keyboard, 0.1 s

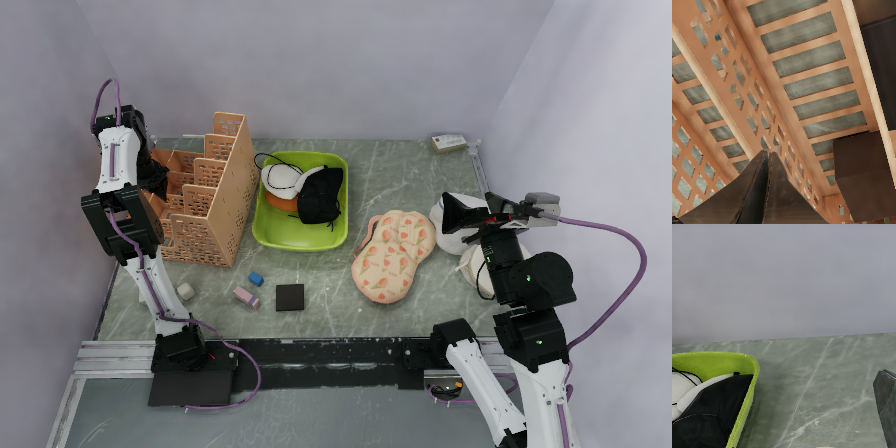R 264 527 384, -15 -20 97, 96 20 19, 90. L -441 813 570, -19 98 4, 47 5 88, 0. Camera 957, 3 85 52, 100 -4 0

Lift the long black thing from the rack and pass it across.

L> f6 w6 q1
